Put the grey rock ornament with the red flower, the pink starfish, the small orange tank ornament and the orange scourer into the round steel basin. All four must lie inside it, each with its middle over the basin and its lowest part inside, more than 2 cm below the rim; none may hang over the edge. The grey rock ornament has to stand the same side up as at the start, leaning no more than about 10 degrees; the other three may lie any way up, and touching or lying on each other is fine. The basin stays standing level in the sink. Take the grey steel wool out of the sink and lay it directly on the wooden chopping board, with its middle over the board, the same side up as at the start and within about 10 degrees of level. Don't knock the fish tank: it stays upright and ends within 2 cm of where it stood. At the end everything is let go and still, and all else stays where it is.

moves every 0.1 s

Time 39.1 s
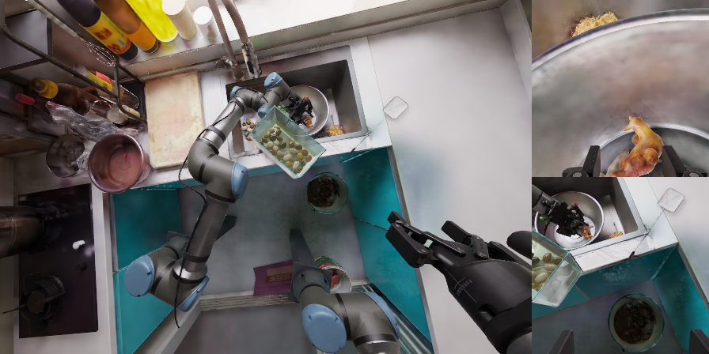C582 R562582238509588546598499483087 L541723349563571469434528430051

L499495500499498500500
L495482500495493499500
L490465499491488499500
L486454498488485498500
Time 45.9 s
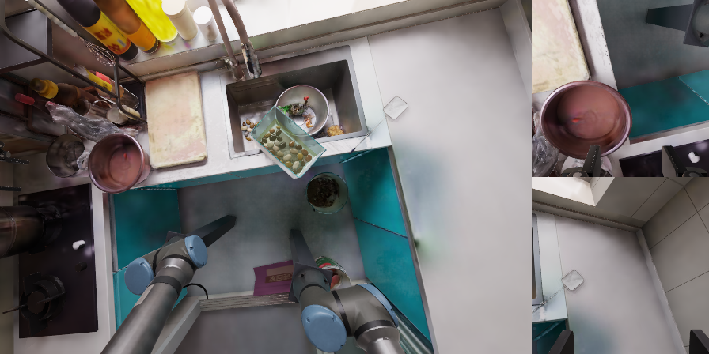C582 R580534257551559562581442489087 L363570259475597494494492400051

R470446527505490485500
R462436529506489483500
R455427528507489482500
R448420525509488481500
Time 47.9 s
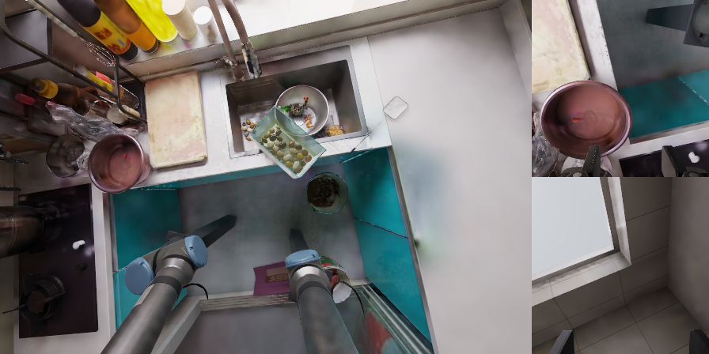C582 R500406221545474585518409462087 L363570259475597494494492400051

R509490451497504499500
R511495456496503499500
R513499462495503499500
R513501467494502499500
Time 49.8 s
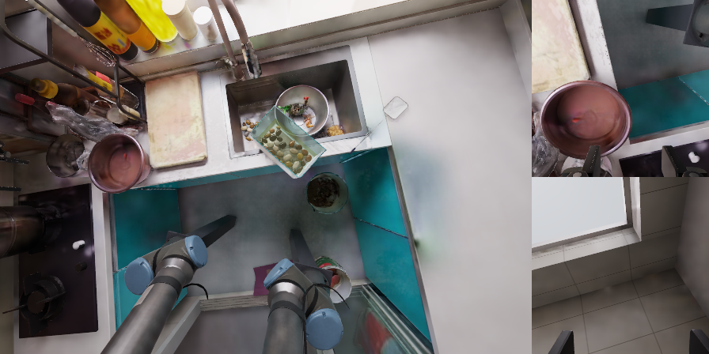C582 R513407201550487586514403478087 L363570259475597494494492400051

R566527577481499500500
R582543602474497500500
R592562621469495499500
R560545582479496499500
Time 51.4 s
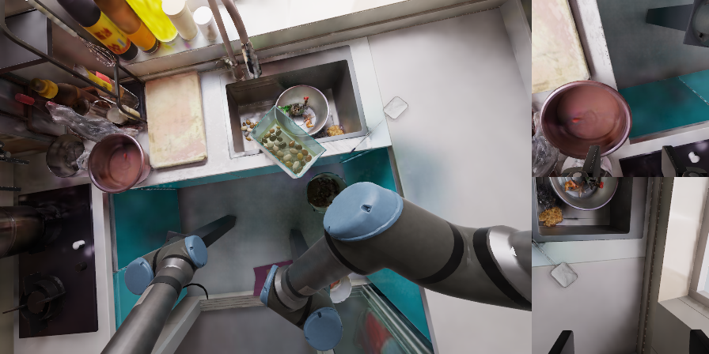C582 R585544328509590542478461589087 L363570259475597494494492400051

R491623536477480503500
R485631528477479504500
R485614523480481503500
R483600512483483503500
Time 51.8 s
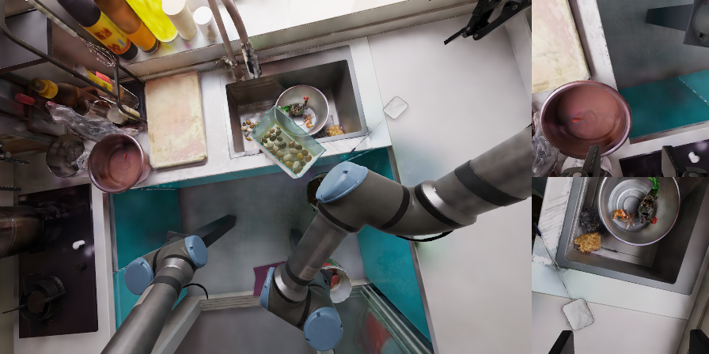C582 R581585338497598518458482589087 L363570259475597494494492400051

R480598506483483504500
R475618505480479505500
R480586499486485505500
R487552498491490503500
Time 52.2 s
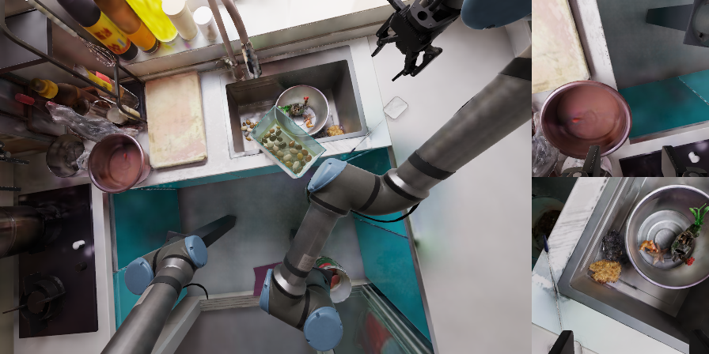C582 R574620339489599497441496580087 L363570259475597494494492400051

R494523498496496502500
R497506500
hold
hold
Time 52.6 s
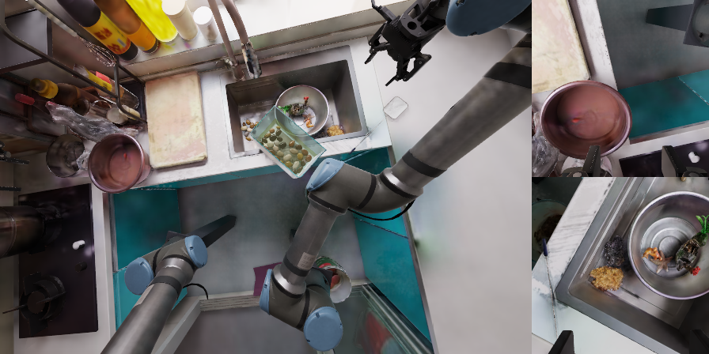C582 R573624339488599494439497579087 L363570259475597494494492400051

hold
R501496503502500499500
R504485511505500498500
R509468522511500495500
R513451532515500493500
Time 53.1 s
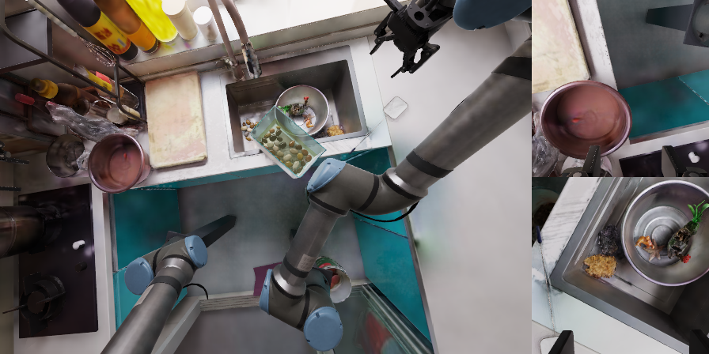C582 R575617344492600503439493579087 L363570259475597494494492400051

R515435538520500492500
R515423539522500491500
R514414537524500491500
R514411532524500490500
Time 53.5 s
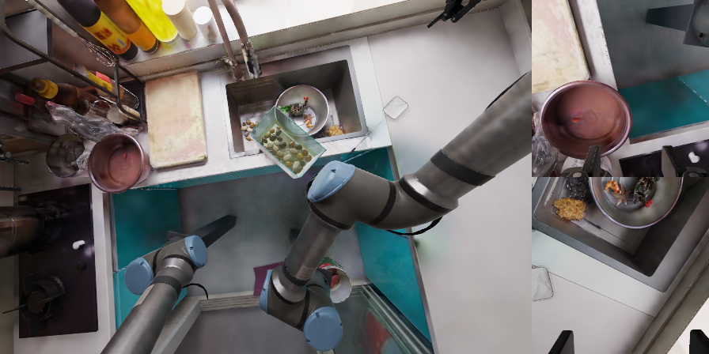C582 R581589358504595530437479575087 L363570259475597494494492400051

R510410525523500490500
R508415518521500491500
R505426511518500493500
R502441506515500494500
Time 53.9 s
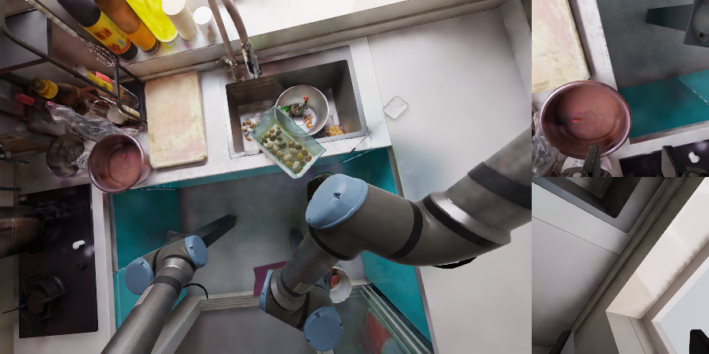C582 R584560365514584553434468568087 L363570259475597494494492400051

R501463503509500496500
R501483501504500498500
R499497500
R499497500
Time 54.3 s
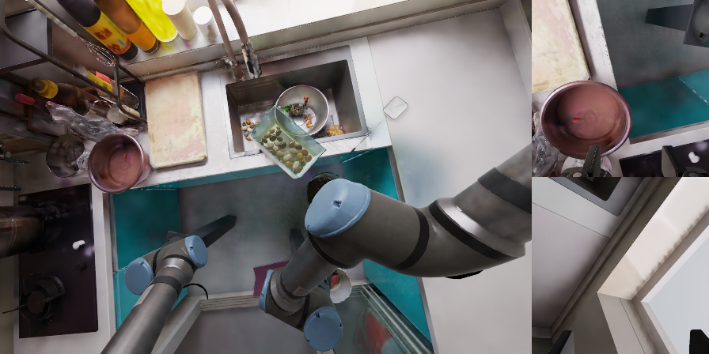C582 R584554365516580557433466566087 L363570259475597494494492400051

hold
hold
hold
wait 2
R499508499498500501500
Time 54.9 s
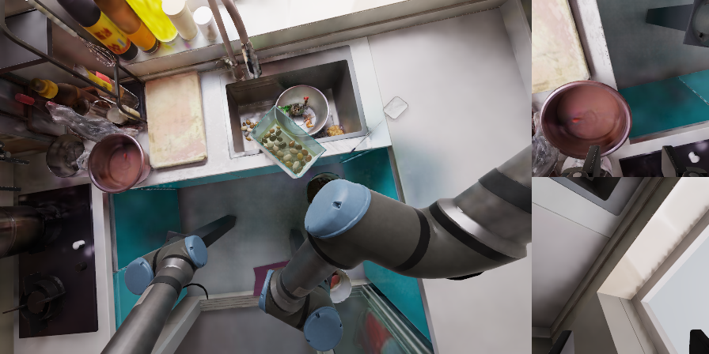C582 R584553365516580557433466566087 L363570259475597494494492400051

R499532498492500503500
R497565493484500507500
R494597486476500510500
R489612473471500512500
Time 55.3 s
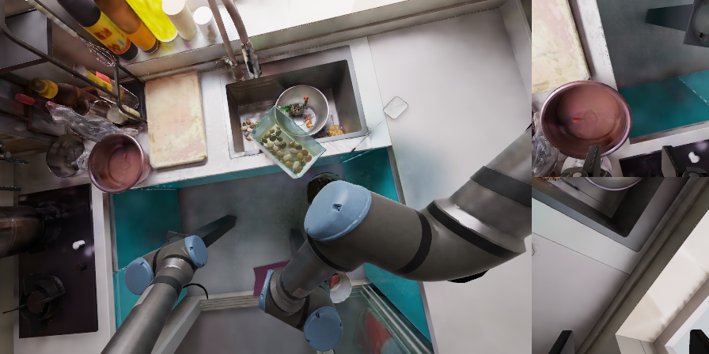C582 R583578362508592539436475572087 L363570259475597494494492400051

R485613460469500512500
R481607451469500512500
R480594448472500511500
R481571453478500509500
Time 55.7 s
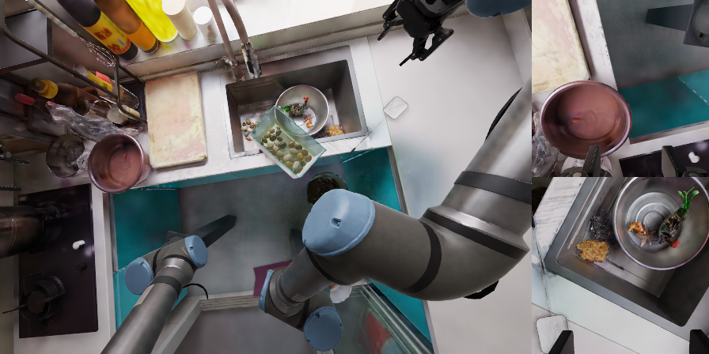C582 R575615345492600503439493579087 L363570259475597494494492400051

R487545468486500506500
R494520485494500503500
R499505496
hold
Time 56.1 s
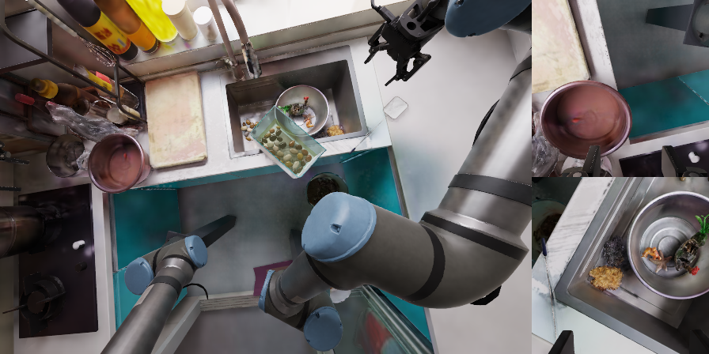C582 R572623339488599495439497579087 L363570259475597494494492400051

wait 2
R501502500500499500500
R501506501500496499500
R501513501499492498500
R500522502499487497500
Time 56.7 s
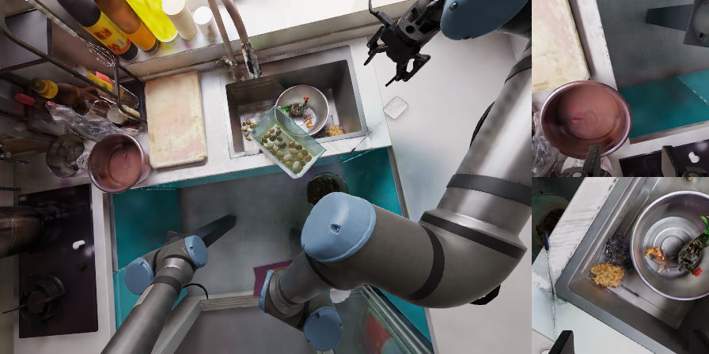C582 R573626339490599494434498575087 L363570259475597494494492400051

R499530503498482497500
R500536504498478497500
R500541503497475496500
R499545502496472496500
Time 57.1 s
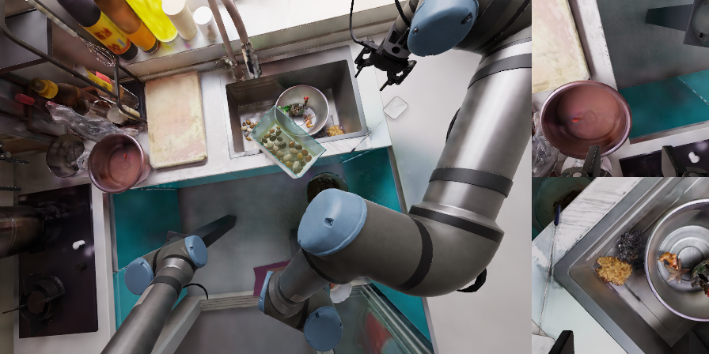C582 R573638340497599489415503553087 L363570259475597494494492400051

R498548501495469496500
R499550501494467496500
R498552500494466496500
R497553498493466496500
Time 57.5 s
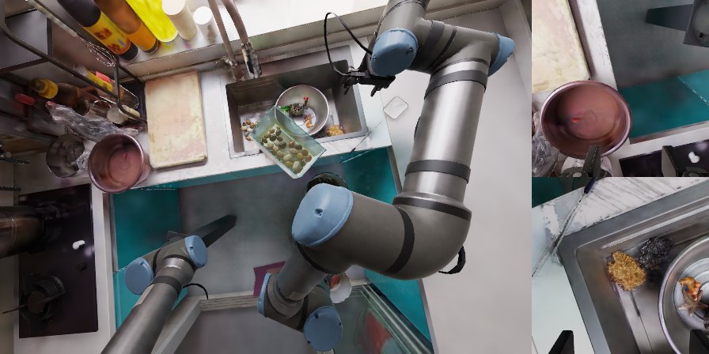C582 R573655341508598483401510514087 L363570259475597494494492400051

R497552496492466496500
R497551495491466496500
R496550494491466497500
R495548493490467498500
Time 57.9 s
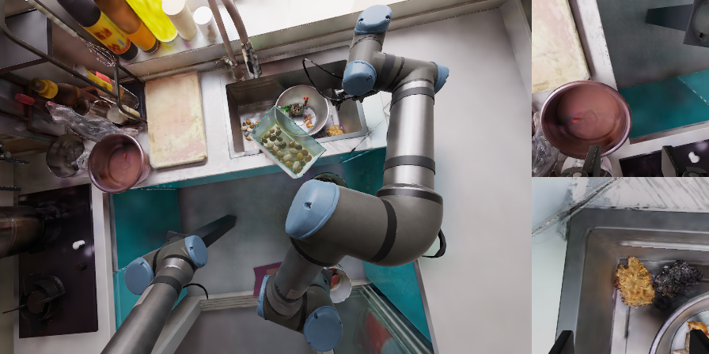C582 R572673339520596479405513470087 L363570259475597494494492400051

R495544492490469498500
R496540492490471497500
R496537491490474498500
R496533492491476498500
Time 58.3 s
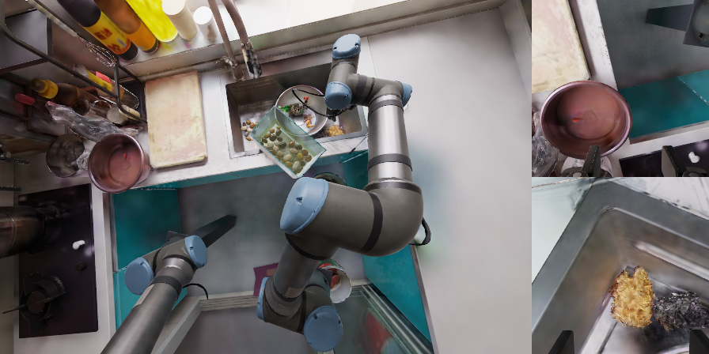C582 R571686336530592476423509437087 L363570259475597494494492400051

R496528492492480499500
R497523493493484499500
R497517495494489499500
R498512497496493499500
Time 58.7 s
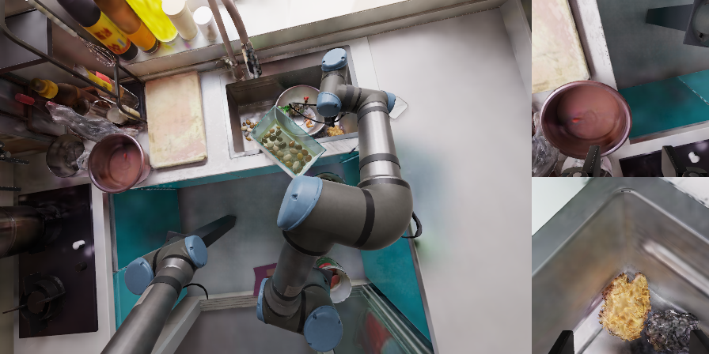C582 R570693334536590475436505423087 L363570259475597494494492400051

R498507498498496499500
R499504499
R499503499
R499502500
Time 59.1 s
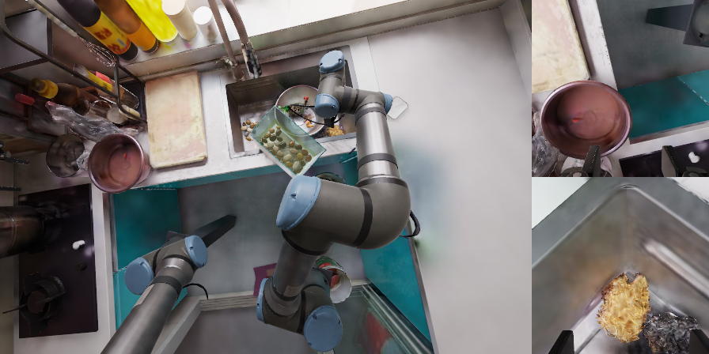C582 R569694334537590475438504422087 L363570259475597494494492400051

R499502499
R500502499
hold
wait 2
R503523501499496502500
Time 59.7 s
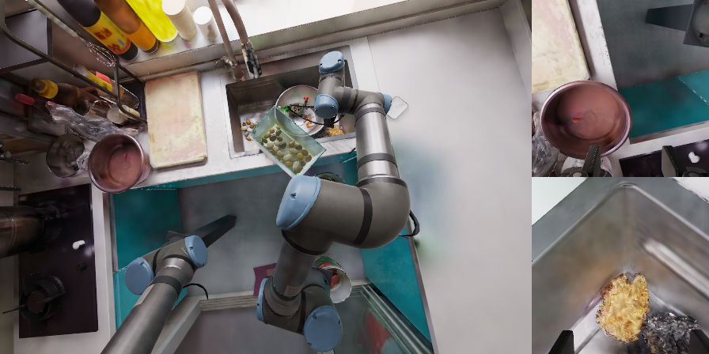C582 R569695334537590475439504421087 L363570259475597494494492400051

R509565500497489503500
R511582498496486504500
R507554497497491502500
R502516499499497501500
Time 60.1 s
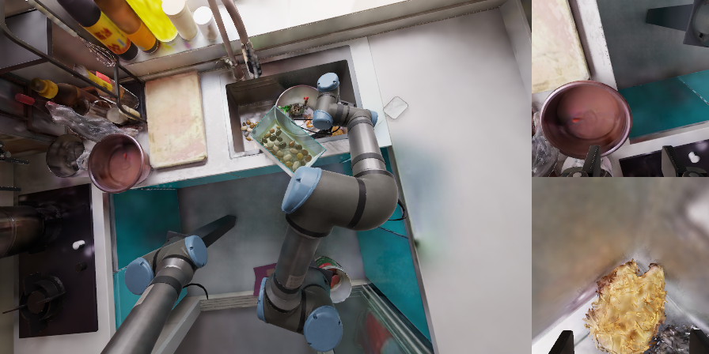C582 R572717333537590477449499414087 L363570259475597494494492400051

hold
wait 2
R506512497
R516536492
R520547489
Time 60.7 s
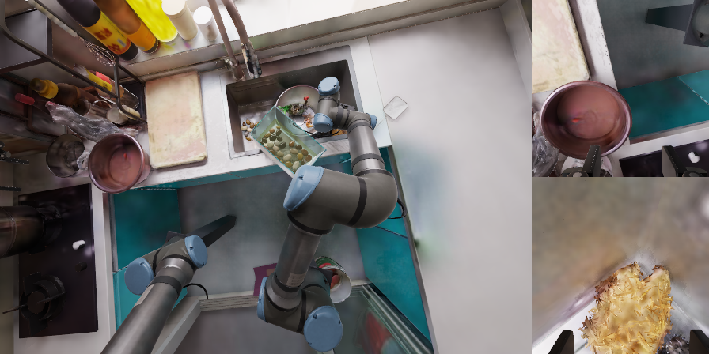C582 R575724332537590477449499414087 L363570259475597494494492400051

R513532492
R504510497
hold
hold
hold
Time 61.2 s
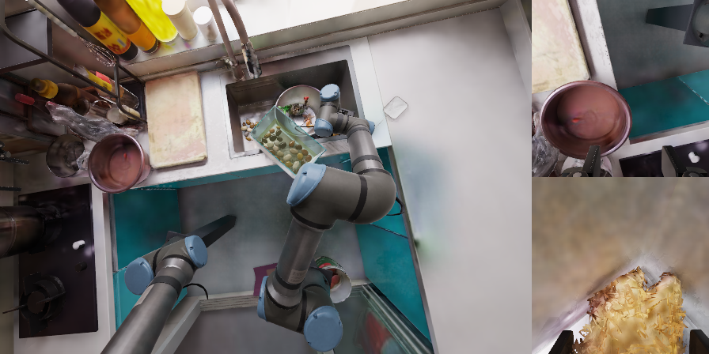C582 R577729330537590477449499414087 L363570259475597494494492400051

R501500499500500500460
R501500499500500500460
R501500500500500500460
R500499501500500500460
